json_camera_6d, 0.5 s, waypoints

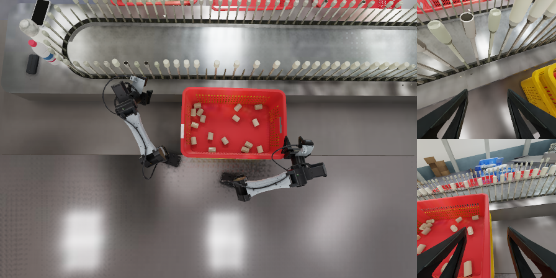R 393 0 1151, -5 -90 44, 99 2 17, 68. L -322 -248 1250, 24 -54 81, 94 33 -6, 67. Camera 1532, 2 -13 -99
{"right": {"position": [0.393, 0.000, 1.151], "rotation": [0.159, -0.440, -0.884, 0.986, 0.024, 0.165], "gripper": 0.068}, "left": {"position": [-0.322, -0.248, 1.250], "rotation": [0.239, -0.777, -0.583, 0.942, 0.331, -0.056], "gripper": 0.067}}

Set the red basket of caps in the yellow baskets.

{"right": {"position": [0.398, 0.002, 1.151], "rotation": [0.177, -0.436, -0.882, 0.983, 0.032, 0.181], "gripper": 0.068}, "left": {"position": [-0.321, -0.248, 1.250], "rotation": [0.239, -0.777, -0.583, 0.942, 0.332, -0.057], "gripper": 0.068}}
